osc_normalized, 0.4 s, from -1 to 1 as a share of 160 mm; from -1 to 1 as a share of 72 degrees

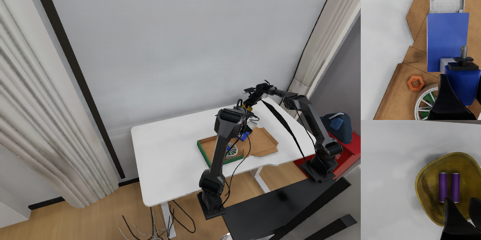R 580 -260 74, 32 2 -95, 9 -100 1, 22. L 311 -28 148, 19 -37 -91, -88 -47 1, 34. Camera -323 530 961, 70 -20 -69, -28 -96 -1

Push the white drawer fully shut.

[-0.490, 0.129, 0.140, -0.013, -0.043, 0.193, 0.78, 0.000, 0.000, 0.000, 0.000, 0.000, 0.000, 0.60]
